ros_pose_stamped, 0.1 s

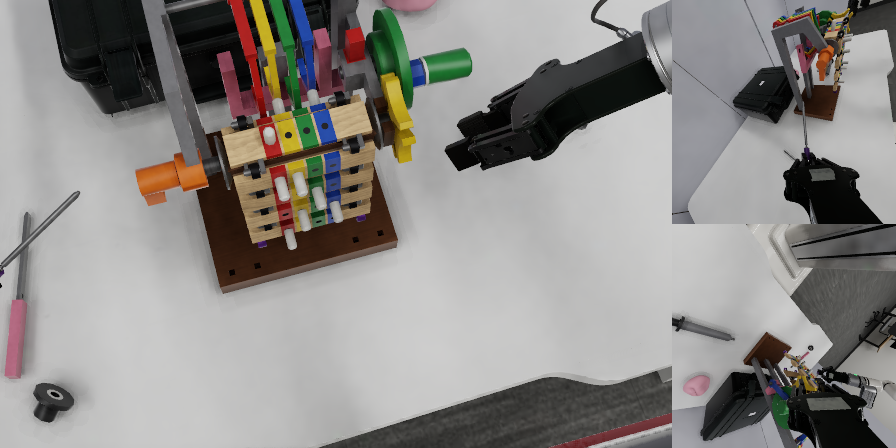R 340 -96 254, 12 74 -66, -67 55 49, 30. L 368 284 145, 52 -43 -74, -83 -46 -32, 9. Camera 110 69 822, 32 -9 -94, -27 -96 0
right_pose: {position: {x: 0.3404, y: -0.0960, z: 0.2544}, orientation: {x: -0.310, y: 0.858, z: 0.359, w: 0.198}}
right_gripper: {position: 0.0298}
left_pose: {position: {x: 0.3684, y: 0.2841, z: 0.1448}, orientation: {x: 0.775, y: -0.518, z: 0.361, w: 0.037}}
left_gripper: {position: 0.0092}

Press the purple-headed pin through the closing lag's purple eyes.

right_pose: {position: {x: 0.3376, y: -0.0953, z: 0.2403}, orientation: {x: -0.334, y: 0.846, z: 0.361, w: 0.207}}
right_gripper: {position: 0.0291}
left_pose: {position: {x: 0.3699, y: 0.2848, z: 0.1481}, orientation: {x: 0.763, y: -0.525, z: 0.376, w: 0.027}}
left_gripper: {position: 0.0000}
